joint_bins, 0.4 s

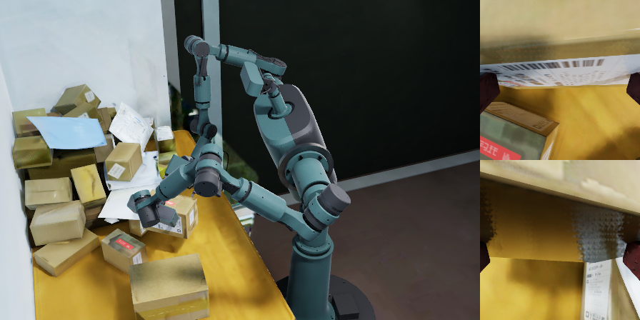R joints 44 97 105 108 -23 -39 -39, 559 -58 170, 53 51 -67, 84 -43 33, 86. L joints -59 94 76 -83 -36 -50 -47, 614 46 176, -13 -57 -81, -88 44 -17, 86. Base. Head 0 72. Camera 540 1434 1350, -12 -82 -56, -99 14 0

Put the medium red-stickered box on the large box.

141 125 134 132 131 140 128 255 118 127 128 125 130 123 124 255 128 128 128 128 128
